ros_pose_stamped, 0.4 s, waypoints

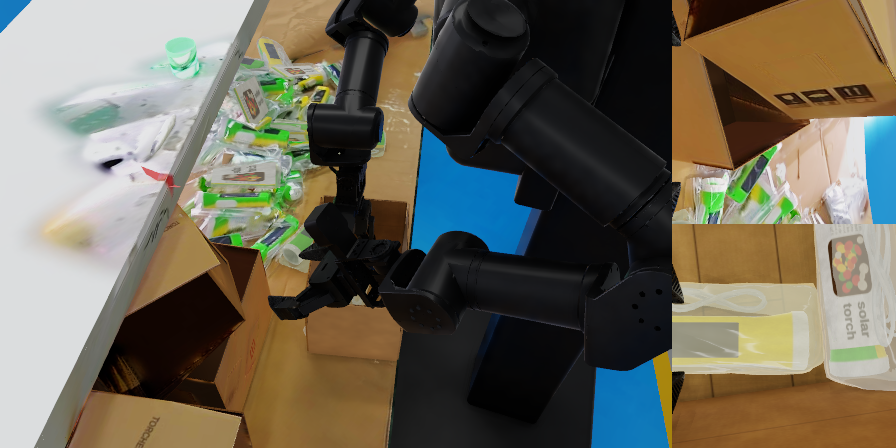R 183 72 56, -3 16 -99, 99 13 -1, 53. L 239 276 256, 81 -13 -58, -16 -99 0, 95. Camera -46 796 1082, 21 -61 -76, -94 -33 0
right_pose: {position: {x: 0.1830, y: 0.0718, z: 0.0557}, orientation: {x: -0.659, y: -0.748, z: -0.052, w: 0.064}}
right_gripper: {position: 0.0529}
left_pose: {position: {x: 0.2385, y: 0.2765, z: 0.2563}, orientation: {x: 0.886, y: -0.071, z: 0.458, w: 0.035}}
left_gripper: {position: 0.0946}

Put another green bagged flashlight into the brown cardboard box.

right_pose: {position: {x: 0.1898, y: 0.0558, z: 0.2147}, orientation: {x: -0.672, y: -0.735, z: -0.064, w: 0.063}}
right_gripper: {position: 0.0534}
left_pose: {position: {x: 0.2385, y: 0.2765, z: 0.2563}, orientation: {x: 0.886, y: -0.071, z: 0.457, w: 0.034}}
